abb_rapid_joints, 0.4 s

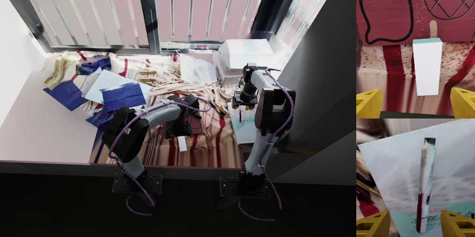R joints -2 115 88 -63 0 1, 376 -245 70, 0 0 -100, -6 -100 0, 44. L joints -39 92 59 -57 1 -47, 206 60 70, -1 -1 -100, 14 -99 1, 62. Camera -198 45 907, 51 2 -86, 4 -100 0
T_ROB_R: MoveAbsJ [-2.4,115.0,88.1,-63.2,-0.1,1.2], vmax, fine, tool0;
T_ROB_R: g_MoveTo 44.1;
T_ROB_L: MoveAbsJ [-38.9,91.9,59.3,-57.4,1.1,-46.9], vmax, fine, tool0;
T_ROB_L: g_MoveTo 62.2;

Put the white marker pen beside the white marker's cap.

T_ROB_R: g_MoveTo 44.6;
T_ROB_L: MoveAbsJ [-40.4,94.9,57.9,-52.2,0.0,-51.1], vmax, fine, tool0;
